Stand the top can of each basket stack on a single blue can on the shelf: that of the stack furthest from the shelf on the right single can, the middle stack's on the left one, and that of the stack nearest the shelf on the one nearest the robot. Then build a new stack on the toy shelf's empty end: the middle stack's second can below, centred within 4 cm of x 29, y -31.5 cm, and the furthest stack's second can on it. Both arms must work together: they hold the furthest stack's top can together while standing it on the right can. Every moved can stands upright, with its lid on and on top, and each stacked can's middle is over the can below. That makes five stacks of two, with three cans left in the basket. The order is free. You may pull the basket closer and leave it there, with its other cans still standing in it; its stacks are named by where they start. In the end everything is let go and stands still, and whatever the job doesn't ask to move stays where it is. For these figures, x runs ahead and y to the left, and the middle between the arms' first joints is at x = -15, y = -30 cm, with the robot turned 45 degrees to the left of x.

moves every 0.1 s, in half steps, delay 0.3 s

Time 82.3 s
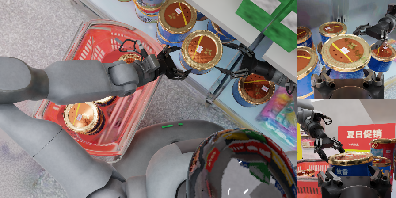C581 R555772332405501532532500595082e642756221 L535775331570560538549498413082e417668282

R495504505 L533484509501506494500
R491500494 L529482498501504494500
R487498490 L525480494501504494500
R487496490 L525480494501504494500
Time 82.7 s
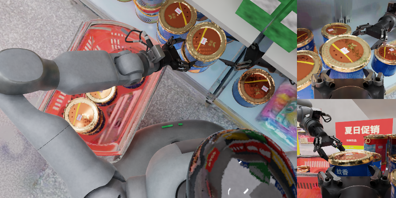C581 R560775340406506533533501594082e642756228 L539777339571559538548499412082e422671288

R487496490 L525480494501504494500
R487496490 L525480494503504494500
R487496490 L525480494503504494500
R487496490 L525480494501504494500
R487512490 L526496492501504494500
R489528490 L528512492501504494500
R487536490 L526518492503504494500
R485534490 L526516492503506494500
R485524490 L526508492501506494500
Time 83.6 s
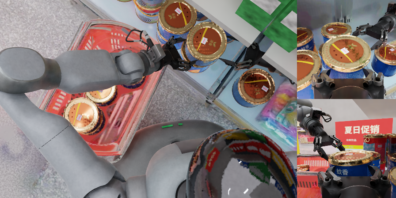C581 R560778341406506533533500594082e642756229 L539779339571559538548498412082e422673289

R485516490 L524502492501504494500
R487510490 L519498493
R488512488498496500500 L514502490498504498500
R486508488 L514500488
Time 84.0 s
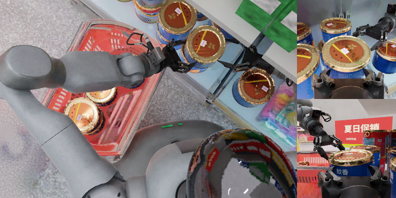C581 R561784341406506533533500594082e640758229 L540785339572558538548498412082e424677291

R488506488 L514498488
R488506488 L514498488
R488506488 L514496488
R488506488 L514496488
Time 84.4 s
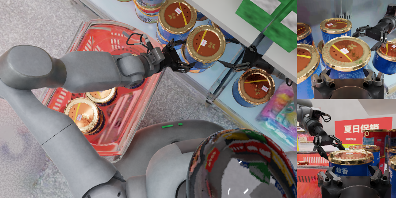C581 R561785341406506533533500594082e640759230 L540785340572558538547498412082e424677291

R488506488 L514496488
R488506488 L516496488
R488506488 L516496488
R502506488498498500514 L498502486500502500514
R518508489 L482506485500500502500
R542508478500502500500 L459512477
R561504473500506500492 L441516475499500504493
R534500437500512502489 L424516458494500509491
R504490410503516505492 L415508450492498513493
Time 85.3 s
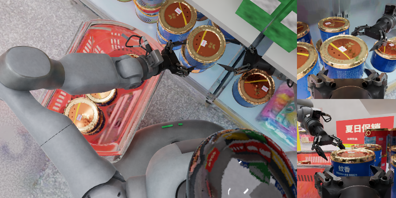C581 R563785339406505533533501595094e640758227 L538786337572558537547498412094e422677290

R454494392503508507500 L403512446489498519500
R423498399 L395518445486496522500
R404502402502494500500 L390520450486494524500
R400506405500492500500 L392522451486494524500
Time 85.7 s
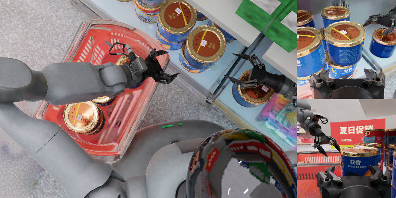C581 R567786325409504540541501591085e642753212 L521789329567565535547499412086e414672281

R394508414498490498500 L392524453486494524500
R387510418497486495500 L392524451486492526500e473476443
R379508432495482491500 L391526446483488528500e476478446
R373510444494480487500 L396524443482486525500
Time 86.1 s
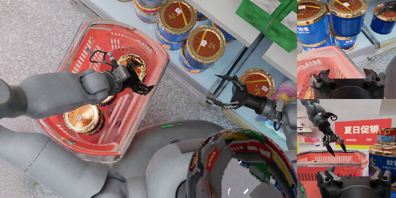C581 R549789306408504538538500593085e637751198 L499794319553579530551499414086e407664269

R368506463497476483500 L396526441480482527500
R364506475497472479500 L398526441480480527500
R362506488498472475500 L402524440480482525500
R362506492498472475500 L402524440480480525500
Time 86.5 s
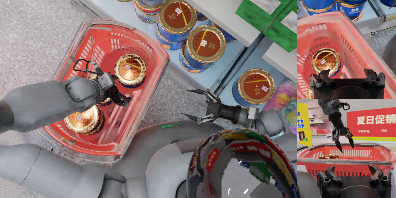C581 R529793294405513528528501596085e633753196 L479799310536590524557499418086e404659260

R361510494500472476500 L400522438482482522500
R361518496500476474500 L399520435483486518500
R366528501500482476500e396554607 L395516435488490512500
R370532506499484478500e389542602 L392512439493494509500e503472470
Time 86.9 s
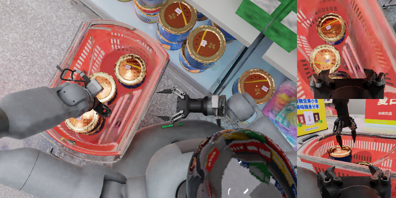C581 R499797292407535507508500600085e624767216 L455806296514598513569500428086e404655256

R389534509499488480500 L406510443495496505500e504474474
R405528509501492484500 L417508450
R431526503500494488500 L437504464
R445518503500496490500 L450504472498496502500
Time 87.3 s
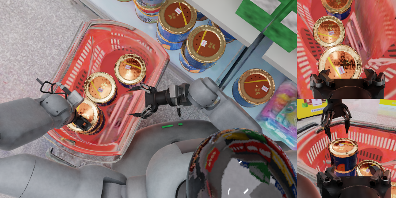C581 R474804295415552497496500600085e606777238 L435809283506600505573499432086e404650250

R473512502499498494500 L472502487
R488502498e496498515 L486500498
Re505498509 L495498503
L496500501
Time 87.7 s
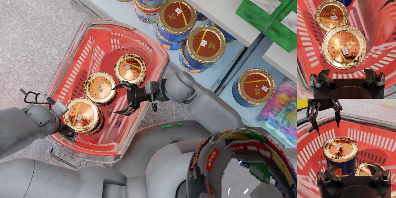C581 R461808297420559494493500600085e594779249 L424810275505600504574499433086e404648247

L496500501
L496500501
L497500504
L497500504
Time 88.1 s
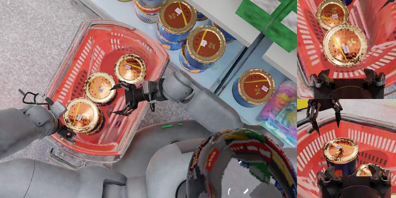C581 R460808296420559494492500600085e593778251 L423810275505600504574499433086e404648247

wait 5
R494514501 L500516500
R486530502500500498500 L500530500
R478544501501500496500 L501548496
R472550500501500494500 L498556498
R474546500e481498519 L496552497
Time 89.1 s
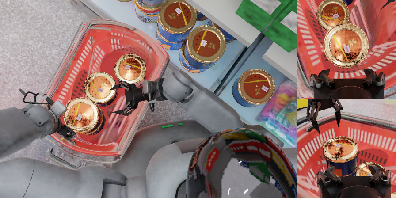C581 R460811297420560494492500600085e593778251 L423812275504600504574500433086e403650247

R474538500500498498500e486496522 L496544501
R484532499 L498532502
R488522496498500498500 L498524500
R490510498 L505512509504500499500
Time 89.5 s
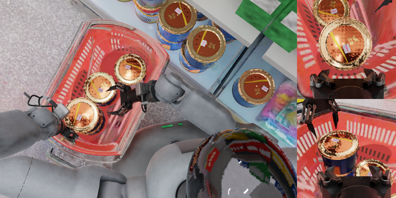C581 R455820297422563494493500600085e589778252 L423822275505600504574499433086e399660249

R490504498e501496516 L510506516507500497500
R490502498e505494521 L518504525509500491500
R494508497 L520506529510500489500
R494510497 L521506536510500489500
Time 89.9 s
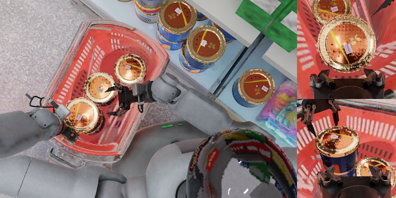C581 R453824297423564494492500600085e587778254 L423826276505600506574500433086e397665249

R490506498 L522504538512500490500
R488502498 L519504533511500492500e487522478
R490502498e503494519 L516504527509500491500e487520478
R492502499e509492522 L513502520507500493500
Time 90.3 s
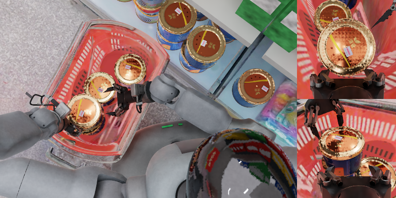C581 R452826297423564494492500600085e588777257 L427827282512599512574500433086e395668246

R498506500 L509502518505500495500
R493500491 L514498512
R486492488500498502500 L518494513503502496500
R482486483499496504500e502496512 L522492512505502495500
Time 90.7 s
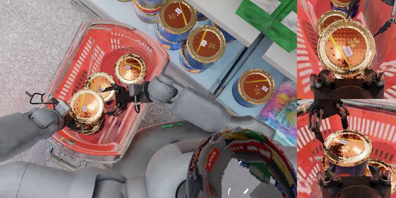C581 R450826297423563494493500600085e588777259 L429828286516597517574500433086e393671243

R485484481499496506500e503494517 L523492510505502495500
R487486482499496506500 L523492508503502494500
R487486482499496504500 L523492508503502494500
R487486482 L521492507503502494500
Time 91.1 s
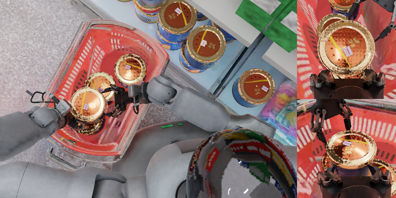C581 R449827297423564494492500600085e588776260 L431827288517597519574500433086e393671243

R487486482497496504500 L521492507503502494500
R487486482497496504500 L521492507503502494500
R487486482497496504500 L521492507
R485486481497496504500 L521492509
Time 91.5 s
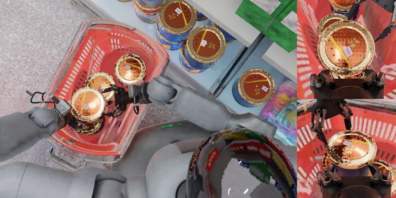C581 R450827297423564494492500600085e589776262 L431827288518597519574500433086e393672243

R485486481497496506500 L521492509
R480482475497496506492 L530490513503502492492
R475476468497494508492 L538486516506502491492
R477464468496496510493 L542478519506504489493
R476452470496496514493 L544468519508504489493
R482440473498498516493e518496503 L547454524510506487493
R488432476497500518490e526496504 L551446524510508485490
R496422475497498520490 L559438521510508485504
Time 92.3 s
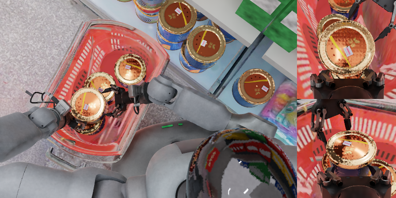C581 R450826296423563494492500600085e589776261 L431827288518596519574499433085e393671242

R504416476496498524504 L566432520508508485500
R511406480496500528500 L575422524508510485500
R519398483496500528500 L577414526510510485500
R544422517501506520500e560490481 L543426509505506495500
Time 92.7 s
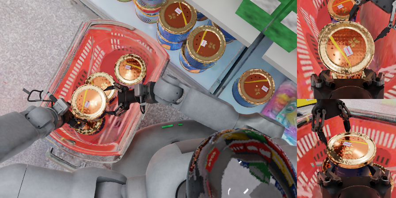C581 R453818298418557497496499600083e596775261 L434818290522595522572499430083e395663241

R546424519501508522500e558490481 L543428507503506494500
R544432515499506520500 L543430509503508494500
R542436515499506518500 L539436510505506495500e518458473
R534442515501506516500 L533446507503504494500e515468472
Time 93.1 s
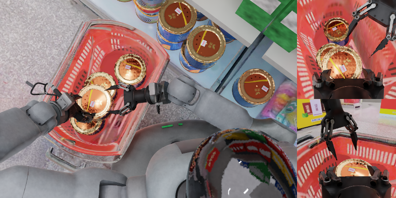C581 R457799296409541497497501600079e605775256 L446802295530592526568498426079e400652240

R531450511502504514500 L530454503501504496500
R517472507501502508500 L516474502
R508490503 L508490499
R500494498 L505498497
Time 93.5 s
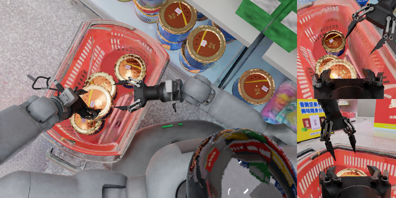C581 R465787299405530500500501600079e613773252 L453789297534590526565498424079e404643236

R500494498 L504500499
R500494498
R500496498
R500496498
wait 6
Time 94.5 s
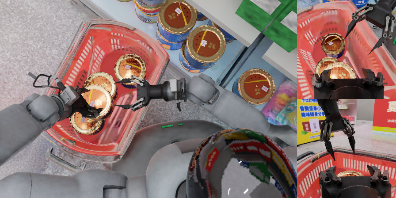C581 R466785299404528501501501600079e615772250 L454787297535590526564498423079e405642235

R507504493500498502514 L496508499502500500514
R516508488500496502506 L490516500504498501507
R528522476500492500500 L482526499504494501500
R534530467500488500500 L476530500502492498500
R528550450501482492500 L470536495503488496500
R518564438501478484500 L465538492505484497500
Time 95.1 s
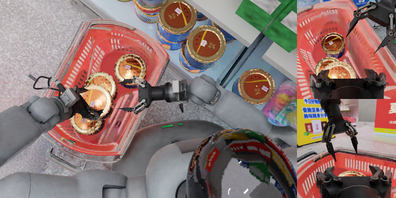C581 R468785298403526499499501600087e616772250 L454789297535590528564498424088e404643235

R484570463504482474500 L463548468507486495500
R455576493505488468500 L461558449507488493500
R446546520506490475500 L457552455505486493500
R456530538504492476500 L453536474507484493500
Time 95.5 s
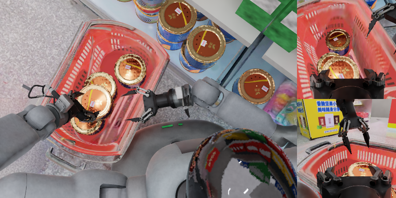C581 R473793288405530487487500599085e621770250 L449795296534588533571499429086e400649234

R470516546505496481500 L457522491509486497500
R478510537504498486500 L464518494507490497500
R489508517501500492500 L480508499
R495504505 L488504498
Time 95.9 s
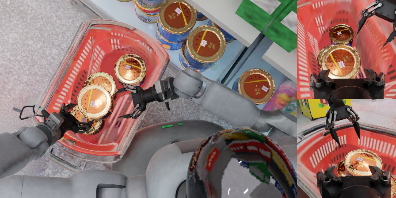C581 R465805292416551483480500598085e609770264 L441805288536583542578498437086e396657231

hold
hold
hold
hold
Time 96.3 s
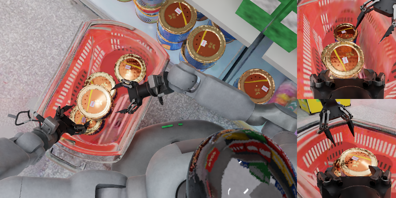C581 R463805295418555483480500598085e605770269 L438806288536582545580498440086e395659230

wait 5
R497512508503500494500 L498512500
R492522515504500490500 L496522497
R484534522502498486500 L494538497
R484544526503498480500 L492546499502498498500
R486554522502498484500 L492556499
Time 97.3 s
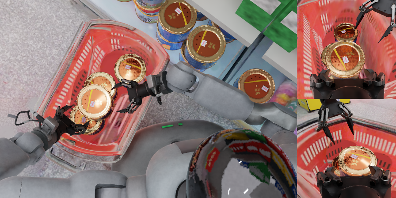C581 R462807297420557484480500598085e603769271 L437808288536582545580499439086e394661229

R488560512502498490500 L492564499
R493562503501498494500 L497556504
R490550498e487498506 L503548509
R487534494e489498508 L506532511
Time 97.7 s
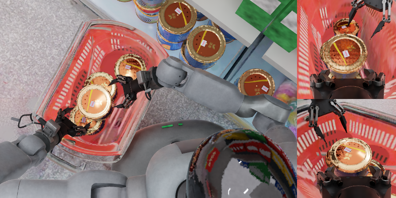C581 R459817302427566485479499598085e597768276 L436818287536581546580499440086e390672225

R487524494 L508522513
R484504487 L514506514
R482494483498498502500 L520494515503500496500
R485490479497496504500 L522488514505500495500
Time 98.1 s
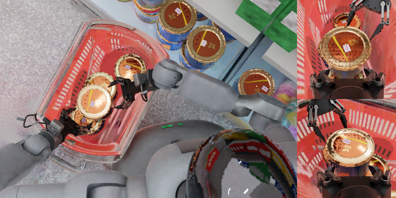C581 R457826302428568485479499598085e594768277 L437826289536581546580499440086e388683220

R487490478497496504500 L523488510503500494500
R487490478495496503500e501494508 L523490510503502494500
R487490478495496503500e501494508 L521490509503502494500
R489492478497496504500 L521490509503502494500
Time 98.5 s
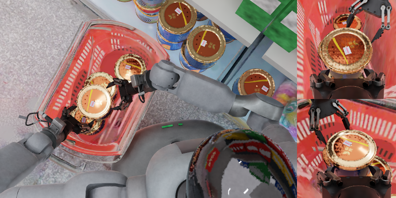C581 R455826301428568485478499598085e592768277 L438826291536581547580499440086e388685218

R490490476497496504500 L521490509
R490490476497496504500 L521490509
R490490476497496504500 L521490507
R490490476497496504500 L521490507
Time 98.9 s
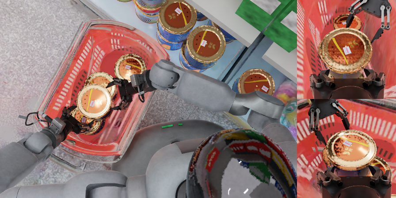C581 R455826301428567484478499598086e593767279 L438826291536581547580499440087e388686218

R490490476497496504500 L521490507
R485486469495494505492 L528484513505502495492
R480482462495494507492 L536480516505502493492
R482470461495496507493 L540470516506506491494
R484456461495500507490 L542458519507510491494
R487438466496504510490 L545442521508512489494
R491426468496504514490e528500492 L549432522508514489504
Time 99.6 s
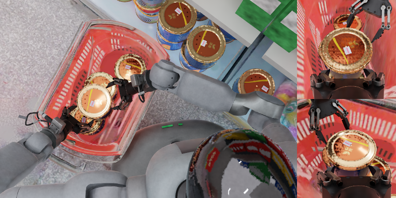C581 R455826301428567485479499598085e593767278 L438826291536581547580499440085e388685219

R496412471495504519504e538496492 L553420525507512491500
R500404476494502523500 L559410525506512491500
R505390481493502531500 L562396528504512490500
R510380485492502535500 L564386528506514491500
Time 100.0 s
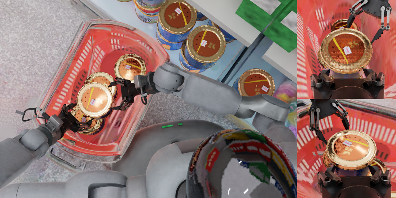C581 R458818301425566490486499599084e598768276 L439818292540580545576499435084e389676223

R512382488495502534500 L566390529506514491500
R510386487495500534500 L565398526503512492500
R506400485495500530500 L559410521503510492500
R504410485496500526500 L558420519503510492500
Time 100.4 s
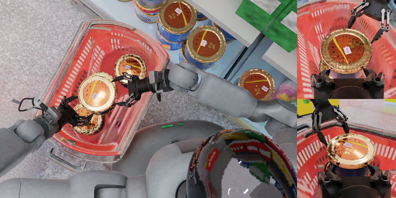C581 R462801304415552493492500600083e608767272 L443801296542580542572499430084e395659228

R496440477497496518500 L549450512503508492500
R488464474498494512500 L543474507506506491500
R485474469499494508500 L540486500504504490500
R485474469497494508500 L538486502504504490500
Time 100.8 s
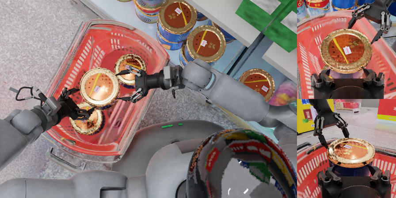C581 R466787307408539496496500600083e614767267 L447787299544580540569499427083e401646229

R484472471499492508500 L540484502504504490500
R484474471499492508500 L540484502503504492500
R484474471499494508500 L538484504503504492500
R484474471497494508500 L538484502504504490500
R484474471497494508500 L538484502504504490500
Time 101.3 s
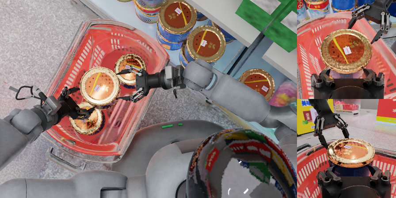C581 R467787307408538497496500600083e615767266 L448787299544580541569499427083e402646229

R484474471497494508500 L538484504504504490500
R484474471497494506500 L538484504503504492500
R484474471499494506500 L538484504503504492500
R484474473499492508500 L538484504503504492500
R484474473499492508500 L538484504504504490500
R484474471499494508500 L538486504504504490500
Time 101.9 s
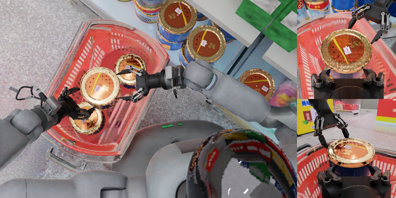C581 R467787306408539496496500600083e615767266 L448787299544580541569499427083e402645229

R484474471499494508500 L538486504503504492500
R484474471499494508500 L538484504503504492500
R484474471497494508500 L538484504503504492500
R488458476498494512500 L541468507503506492500
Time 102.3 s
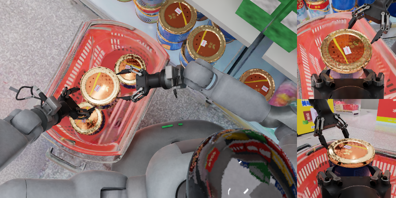C581 R467787307408538496496500600083e615767266 L448787299544580541569499427083e402645229

R493440479497496518500 L547452511501508492500
R502422484498498524500 L552434514501510492500
R508414485498500526500 L556424515503510492500
R518402491497500530500 L564412518503512494500
R526394492499502534500 L568406519501512494500
R538396492500504536500 L580406519501516496500
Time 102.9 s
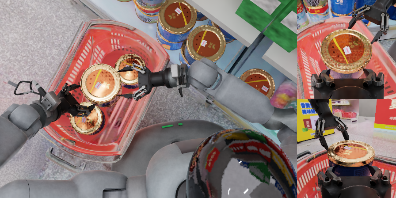C581 R469779308405530498498500600082e618767263 L449779301544581539567499426083e406639228

R548400489500506536500 L587412514500516498500
R565416486500506536500 L602426510498518500500
R578430482503508535500 L613440506496518499500e523480497
R587462475502506529500 L620464499496518501500e514490516
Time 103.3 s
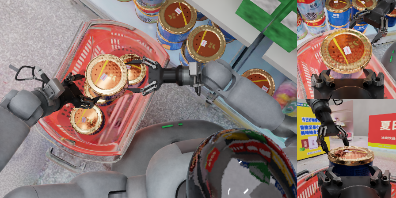C581 R475764311401512503503501600082e623767256 L456765304545582536564499423083e414630224

R590482472503506523500e544478414 L623482493496516501500
R588502467503506519500e539474417 L619502488495516503500
R584510467503504517500 L615510488497516504500
R578518466502504512500 L610514485498514502500
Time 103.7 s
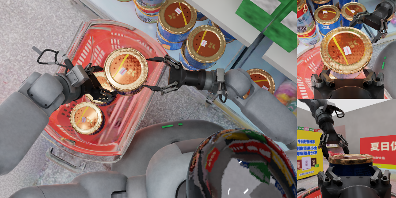C581 R494753311402488513513501599082e634763240 L474754307543585529557499418082e421624226

R576524465503504509500 L608514485498514500500
R573524463501504506500 L604516484499514496500e515512573
R571522463501504504500 L602514484501516494500e511518571
R567522458502506500500e516464436 L601516477502516488500
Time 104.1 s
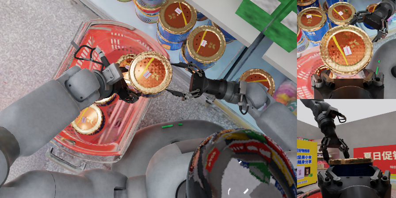C581 R513756308405477520520501598082e641756226 L492758305540589523551500414082e426622240

R568522456500506498500e511464429 L599516475504516485500
R562520455499508494500 L593512472508516477500
R555518456500508490500 L590510472509518471500
R540512454498508486500e507450430 L574508465507518467500
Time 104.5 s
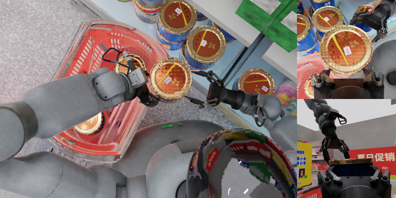C581 R529761304407475527527502596082e647748215 L508764302543588520543500410082e429626254

R529506456498506486500e494456422 L564504464508516465500e451570539
R527498460498508488500 L562502465508514463500e451578539
R526498462498508486500 L564502466506514460500
R539498468496508485500 L578502470506516460500
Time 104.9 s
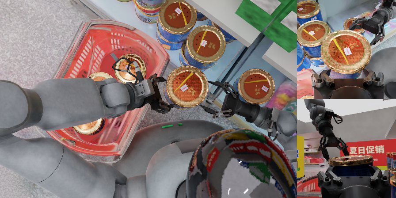C581 R542767297408484536536502593082e650737202 L520768298559578520533500406081e426635266

R555496474496506487500e482452434 L591502476506516462500
R569496487500506490500e473470441 L605498486503518468500
R577496498501508494500 L616494496502518472500
R582498507501506496500 L621490505504516476500
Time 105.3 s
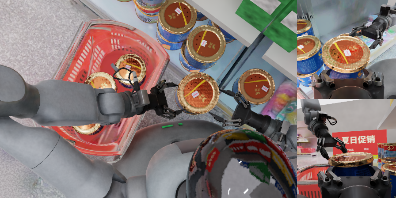C581 R552771292411496545545502589082e650726190 L531771295577561519525499403081e420652276

R581500511500504498500e488500484 L618488506503514480500
R583500515502502498500e482520487 L618486508501514484500
R582500519504502501500 L620482511500512486500e559548548
R583502523504502501500 L619480515502512486500e558548542
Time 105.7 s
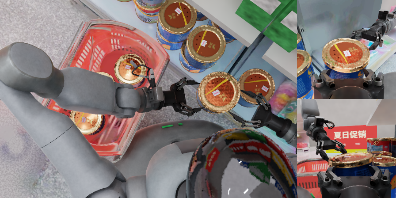C581 R570773294414501552552502586082e648721183 L549775298585550514518498402081e428666291

R582504521502500498500e494530511 L619482513502512488500
R574502520502500498500e489536508 L610482509502512490500
R568498519 L604480506500512488500e543552523
R552500514502500500500 L589480502500510490500e526556516
